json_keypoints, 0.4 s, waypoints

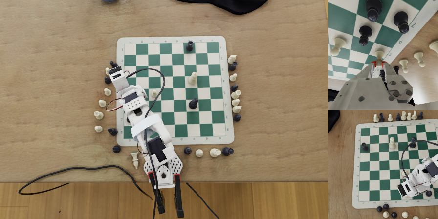R 197 92 40, 38 17 -91, -37 93 1, 11. Camera 1 0 715, 20 -2 -98, -7 -100 1
{"arm": {"points": [151.0, 72.2, 148.6, 202.8, 78.1, 39.4, 191.5, 106.5, 39.9]}}

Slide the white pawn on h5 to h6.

{"arm": {"points": [118.9, 70.0, 156.0, 168.0, 82.3, 46.6, 157.6, 103.7, 46.9]}}
